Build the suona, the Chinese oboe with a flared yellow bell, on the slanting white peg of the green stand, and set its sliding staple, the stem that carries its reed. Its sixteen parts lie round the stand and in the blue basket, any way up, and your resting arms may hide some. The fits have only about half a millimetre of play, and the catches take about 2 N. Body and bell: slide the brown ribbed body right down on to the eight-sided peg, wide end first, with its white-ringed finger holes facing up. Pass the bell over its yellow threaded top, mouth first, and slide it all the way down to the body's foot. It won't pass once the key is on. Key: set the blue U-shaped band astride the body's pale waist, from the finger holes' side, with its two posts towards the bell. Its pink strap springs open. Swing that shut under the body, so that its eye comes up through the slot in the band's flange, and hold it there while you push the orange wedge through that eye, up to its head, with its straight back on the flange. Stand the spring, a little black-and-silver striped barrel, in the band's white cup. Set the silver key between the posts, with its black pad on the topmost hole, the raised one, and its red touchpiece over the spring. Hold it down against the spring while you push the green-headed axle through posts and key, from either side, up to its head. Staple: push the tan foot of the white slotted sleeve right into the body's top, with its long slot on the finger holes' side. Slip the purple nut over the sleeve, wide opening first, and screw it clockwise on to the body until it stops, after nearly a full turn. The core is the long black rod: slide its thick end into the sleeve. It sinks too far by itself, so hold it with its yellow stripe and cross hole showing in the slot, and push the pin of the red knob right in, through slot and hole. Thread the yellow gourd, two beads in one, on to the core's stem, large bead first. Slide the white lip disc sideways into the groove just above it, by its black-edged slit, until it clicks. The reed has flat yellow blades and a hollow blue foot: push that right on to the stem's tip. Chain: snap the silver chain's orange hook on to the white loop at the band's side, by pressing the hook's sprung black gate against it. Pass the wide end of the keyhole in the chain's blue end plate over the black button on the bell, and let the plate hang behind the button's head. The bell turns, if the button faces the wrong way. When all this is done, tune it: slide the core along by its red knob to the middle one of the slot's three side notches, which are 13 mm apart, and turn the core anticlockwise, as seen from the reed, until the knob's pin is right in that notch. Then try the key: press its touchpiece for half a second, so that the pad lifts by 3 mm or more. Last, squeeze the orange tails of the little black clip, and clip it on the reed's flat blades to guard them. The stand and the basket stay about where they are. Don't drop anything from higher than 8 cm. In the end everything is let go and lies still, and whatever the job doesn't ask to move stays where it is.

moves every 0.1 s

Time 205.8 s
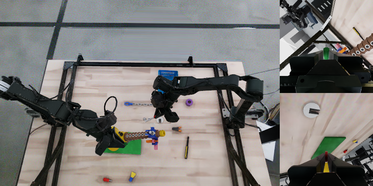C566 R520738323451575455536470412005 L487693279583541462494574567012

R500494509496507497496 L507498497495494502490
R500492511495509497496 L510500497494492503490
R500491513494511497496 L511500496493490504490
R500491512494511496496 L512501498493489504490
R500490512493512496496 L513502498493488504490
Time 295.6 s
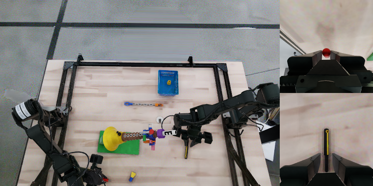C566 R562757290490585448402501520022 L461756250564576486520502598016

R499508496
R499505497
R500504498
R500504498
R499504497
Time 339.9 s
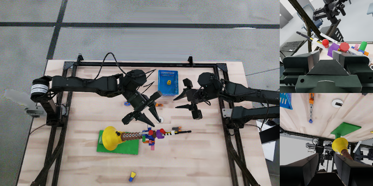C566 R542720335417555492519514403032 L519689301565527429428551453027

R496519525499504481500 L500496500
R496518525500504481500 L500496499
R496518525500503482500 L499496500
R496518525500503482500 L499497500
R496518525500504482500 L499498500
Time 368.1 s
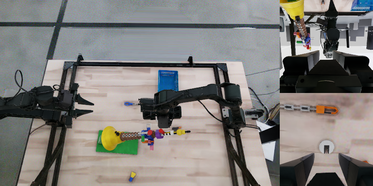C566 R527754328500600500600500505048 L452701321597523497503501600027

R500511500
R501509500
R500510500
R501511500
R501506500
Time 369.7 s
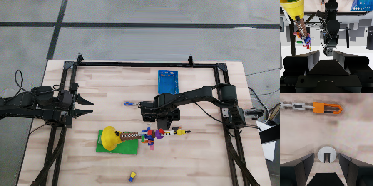C566 R527762328499600499600501505048 L452701321597523497503501600027

R501500500500500500460
R500500500500500500463
R500500500500500500464
R500500500500500500464
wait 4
R501488500
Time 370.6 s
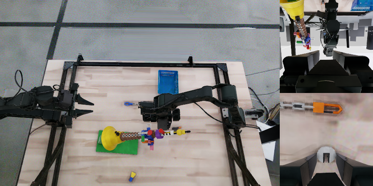C566 R527762328499600499600501505037 L452701321597523497503501600027

R501477500
R495469507502497504490
R490467514503495508490
R487461521505493512490
R489456524506492514490
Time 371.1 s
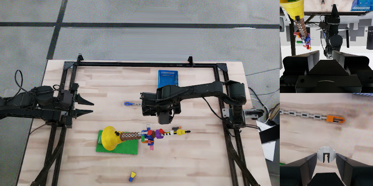C566 R523745334488599503598512513037 L452701321597523497503501600027

R491452519508491515490
R493450512510492515490
R497450506512494515490
R499450503512495515490
R503449499512495515490
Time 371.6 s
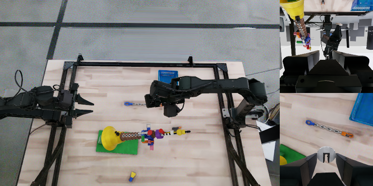C566 R520720338461591517590533529037 L452701321597523497503501600027

R505449497512496515490
R509449495511497515490
R511449495511497516490
R515450495511498516490
R517450494510499517490
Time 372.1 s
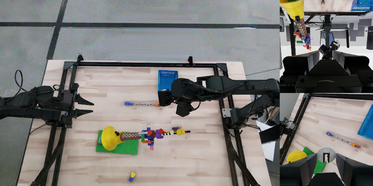C566 R525694335437572530576550542037 L452701321597523497503501600027

R522450494509500517490
R525449493508500518490
R529451493508499518490
R531452493508499517490
R533455490509496515490
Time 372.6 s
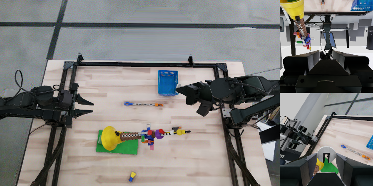C566 R539668331418544537558564551037 L452701321597523497503501600027

R534458488510494514490
R523471482512490507490
R512483478513488501490
R501496476513487495490
R495503476513487493490
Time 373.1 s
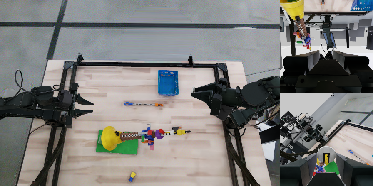C566 R546657321410533528542554573037 L452701321597523497503501600027

R490509475512488491490
R487512474512488490490
R487514475512488489490
R488515475511487489490
R490515474511487490490
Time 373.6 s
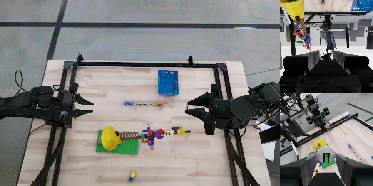C566 R540664308412545515531530590037 L452701321597523497503501600027

R491515473511487490490
R492515475511488491490
R493514477510489492490
R496509486506493495490
R497507489505494496490
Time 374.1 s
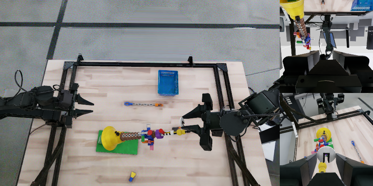C566 R537671297416554508517513598037 L452701321597523497503501600027

R498507489505494496490
R498507490504495497490
R501506494502497498490
R502507496
R502507497501499499490
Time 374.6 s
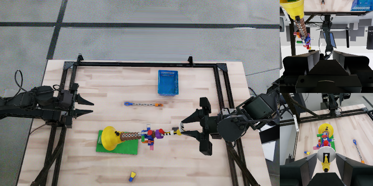C566 R537674293418558505511507599037 L452701321597523497503501600027

R503506498
R503504499
R503505500
R503504500
R503504499
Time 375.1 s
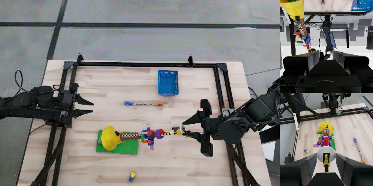C566 R538676292419558505511507599037 L452701321597523497503501600027

R502504499
R501502500
hold
hold
hold
R501501501
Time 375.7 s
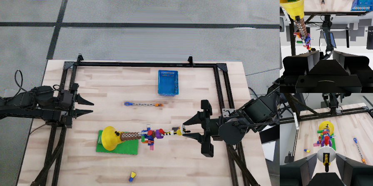C566 R539677292418558505511507599037 L452701321597523497503501600027

R502503501501499499490
R503504500
R503504500
R503503500
R502503500
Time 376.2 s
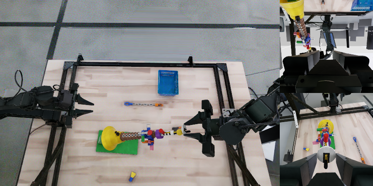C566 R540679292419558505510506599037 L452701321597523497503501600027

R501503500
R500502500
R500501500
R500502499
R500503500
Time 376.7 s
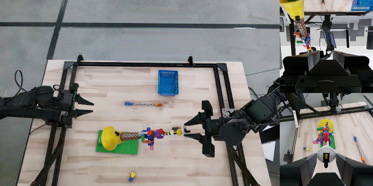C566 R540679292419558505510506599037 L452701321597523497503501600027

R501502500
R502502500
R502502500
R501502500
hold
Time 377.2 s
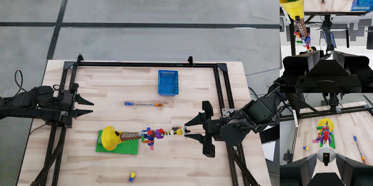C566 R541680292419558505510506599037 L452701321597523497503501600027

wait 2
R501501500
R502502499499500499490
R502503499
R502503500
R502503500499501500490
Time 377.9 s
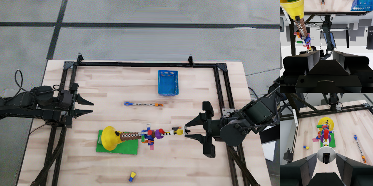C566 R542681292419559505511507599037 L452701321597523497503501600027

R502502500
R502503499
R502504499
R502503500
hold
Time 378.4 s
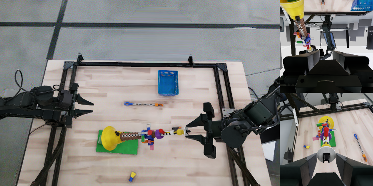C566 R543683292419559505511508599037 L452701321597523497503501600027

hold
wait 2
R500499500500500499514
R500500499500500499512
R500500500499500500511
hold
